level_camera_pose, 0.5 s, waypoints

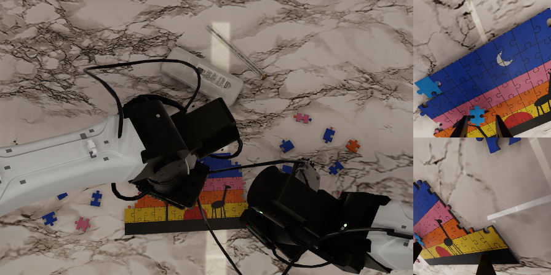R 83 843 151, -43 88 19, 70 46 -54, 0. L -34 835 197, 7 100 -2, 91 -8 -41, 28. Camera 859, 2 95 32, 100 -2 0
R521711288457588519570546446000 L492709299507600498591492459028

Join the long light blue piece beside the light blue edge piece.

R523712289461590521570544444000 L490711299505600497591494459028
